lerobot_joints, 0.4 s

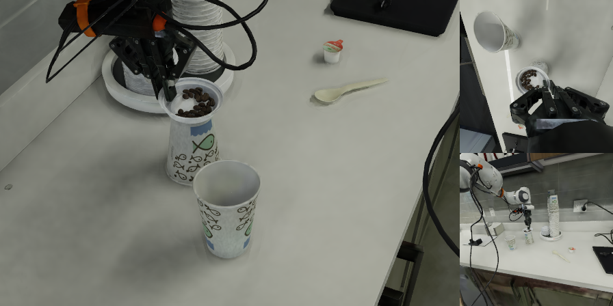R joints -7 41 18 -80 -17 110 78, 683 60 134, -15 -8 -99, 87 46 -17, 10. Camera -25 505 751, 59 -47 -66, -63 -78 -1
{"j1.pos": -7.2, "j2.pos": 40.6, "j3.pos": 18.3, "j4.pos": -79.9, "j5.pos": -16.9, "j6.pos": 109.7, "j7.pos": 78.3, "grip.pos": 11}

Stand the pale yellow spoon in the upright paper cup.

{"j1.pos": -7.2, "j2.pos": 40.6, "j3.pos": 18.3, "j4.pos": -79.9, "j5.pos": -16.9, "j6.pos": 109.7, "j7.pos": 78.3, "grip.pos": 30}
